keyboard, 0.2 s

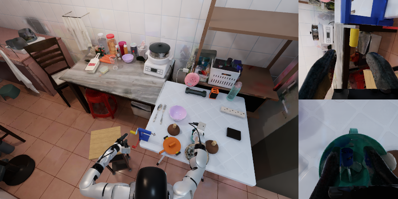R 351 946 479, 32 71 62, 88 1 -47, 31. L -173 896 415, 47 35 81, -11 93 -35, 46. Camera 1034, -1 76 65, 100 2 0

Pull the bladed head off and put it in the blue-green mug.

R> a2 r11 s3 z8
